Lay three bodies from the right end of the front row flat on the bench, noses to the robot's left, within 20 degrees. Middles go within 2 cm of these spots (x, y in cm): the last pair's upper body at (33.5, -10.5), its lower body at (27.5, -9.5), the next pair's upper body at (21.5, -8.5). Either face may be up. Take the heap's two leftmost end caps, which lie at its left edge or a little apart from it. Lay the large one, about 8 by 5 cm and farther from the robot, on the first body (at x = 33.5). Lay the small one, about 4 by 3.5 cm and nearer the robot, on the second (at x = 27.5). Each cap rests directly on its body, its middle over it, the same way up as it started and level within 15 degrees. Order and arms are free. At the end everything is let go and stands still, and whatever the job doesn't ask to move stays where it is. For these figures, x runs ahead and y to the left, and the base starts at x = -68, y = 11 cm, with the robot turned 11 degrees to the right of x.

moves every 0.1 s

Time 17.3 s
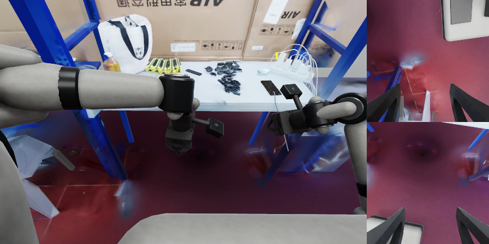C545 R579608357487582556598502519060e596593261 L501609335500600500485500401056e434528295

B520501500
B520501500
B520502500
B519502500
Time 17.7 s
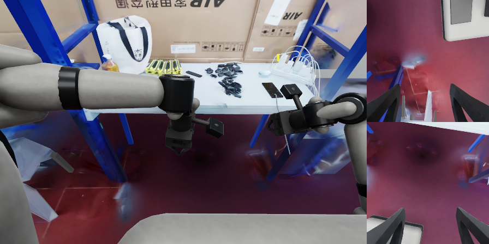C545 R578610354487582556598502519060e594595259 L499611332500600500485500401056e433530292

B519502500
B519501500
B519501500
B519501500
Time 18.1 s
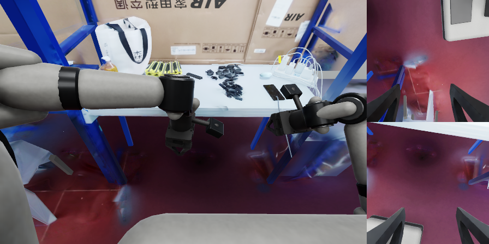C545 R581609353487582556598502519060e597594258 L502609331500600500485500401056e435528291

B519501500
B519501500
B519501500
B520501500
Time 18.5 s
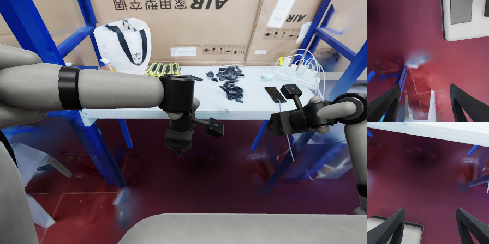C546 R579610352487582556598502519060e595595257 L500610330500600500485500401056e433530290

B520501500
B520501500
B520501500
B519501500
